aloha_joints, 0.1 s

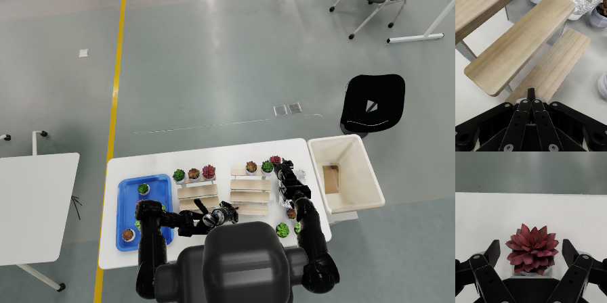R joints 47 -4 -18 13 -62 -6 3, 549 -263 59, 74 8 -67, 10 -99 0, 82. L joints -55 1 22 -87 -86 6 -34, 286 -32 69, 36 -54 -76, -83 -56 1, 0. Camera 24 4 1356, 41 0 -91, -4 -100 -1
[-0.958, 0.025, 0.382, -1.519, -1.494, 0.106, -0.585, 0.00, 0.820, -0.066, -0.313, 0.227, -1.075, -0.112, 0.056, 0.93]

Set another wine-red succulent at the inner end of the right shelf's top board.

[-0.958, 0.025, 0.382, -1.519, -1.494, 0.106, -0.585, 0.00, 0.794, -0.013, -0.311, 0.116, -1.072, -0.091, 0.104, 0.93]
